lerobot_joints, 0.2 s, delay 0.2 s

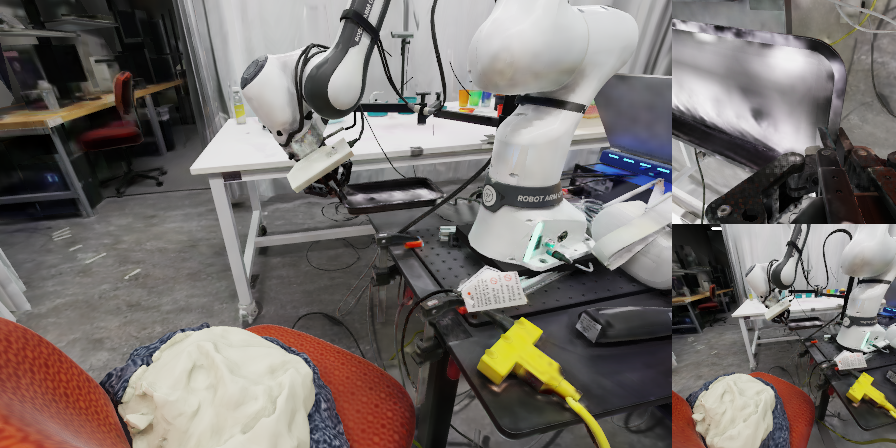R joints -83 20 53 -144 -52 121 102, 245 276 85, 24 -47 -85, 4 88 -48, 8. Camera -476 411 408, 87 -14 -48, -19 -98 -5
{"j1.pos": -82.9, "j2.pos": 19.5, "j3.pos": 53.2, "j4.pos": -143.6, "j5.pos": -51.6, "j6.pos": 121.5, "j7.pos": 102.2, "grip.pos": 9}

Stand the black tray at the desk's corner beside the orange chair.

{"j1.pos": -82.8, "j2.pos": 20.2, "j3.pos": 52.9, "j4.pos": -143.3, "j5.pos": -51.8, "j6.pos": 121.5, "j7.pos": 102.0, "grip.pos": 0}
